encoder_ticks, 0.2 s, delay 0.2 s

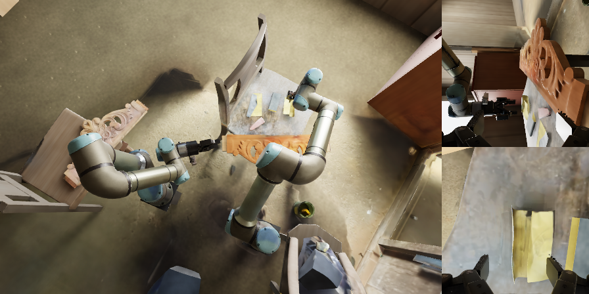R joints 86 -46 68 -111 -90 -14, 762 -217 67, -1 0 -100, -19 98 1, 72. L joints 50 -99 153 -47 104 93, 353 91 138, 57 -81 -14, -8 11 -99, 87. Camera 43 -49 1529, 21 9 -97, 38 -92 0
3029,1521,2817,782,1019,1892,72,2616,925,3792,1511,3236,3101,87

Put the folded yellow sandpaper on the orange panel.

3022,1497,2880,734,1017,1881,16,2616,925,3792,1511,3236,3101,88
